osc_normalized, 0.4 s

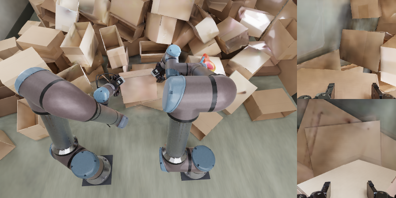R 588 -107 220, 16 28 -95, -97 -12 -20, 60. L 553 173 222, 75 -15 -65, 66 8 74, 60. Camera -133 -23 1119, 52 -1 -86, -5 -100 -1

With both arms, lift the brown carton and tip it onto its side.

[-0.011, -0.083, -0.066, -0.029, 0.352, -0.075, -0.38, 0.075, -0.077, -0.067, -0.023, 0.357, -0.079, -0.37]
